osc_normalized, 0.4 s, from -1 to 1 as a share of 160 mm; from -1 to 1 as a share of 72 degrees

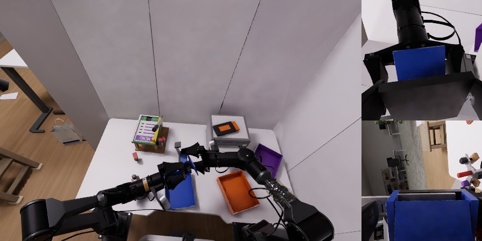R 212 -1 323, 5 96 -29, -10 -28 -95, 99. L 161 18 322, 42 -90 8, -13 -14 -98, 81. Camera -99 12 972, 62 4 -79, 8 -100 2

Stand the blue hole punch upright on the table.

[0.000, 0.003, -0.005, 0.005, 0.004, 0.000, -0.15, 0.000, 0.000, 0.000, 0.000, 0.000, 0.000, 0.20]
